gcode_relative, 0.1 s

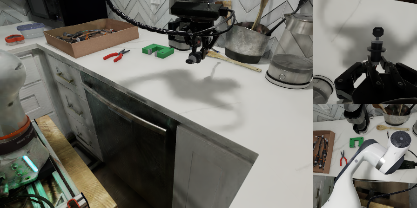R 595 -202 124, -1 -2 -100, -23 97 -2, 27. Camera 37 -607 392, 54 61 -58, 75 -67 -2

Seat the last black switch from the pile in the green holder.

G91 G1 X-3.9 Y9.0 Z0.1 A0.2 B0.1 C-4.3 S0.0
